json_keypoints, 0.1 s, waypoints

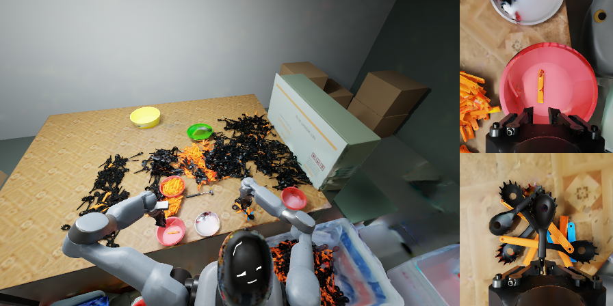R 565 -42 74, 3 4 -100, -57 -82 -5, 8. L 381 442 126, 2 -10 -99, -98 -18 0, 23. Camera -109 45 1310, 70 2 -71, 7 -100 3
{"right": {"points": [561.5, -47.1, 193.5, 572.7, -30.3, 74.4, 556.6, -53.3, 73.0]}, "left": {"points": [379.3, 454.2, 245.5, 360.3, 438.2, 126.2, 402.5, 445.9, 126.1]}}

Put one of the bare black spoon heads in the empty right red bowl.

{"right": {"points": [562.4, -47.2, 207.0, 571.3, -34.6, 87.6, 559.7, -50.9, 86.7]}, "left": {"points": [379.7, 454.4, 245.4, 360.4, 438.4, 126.0, 403.5, 446.3, 126.0]}}
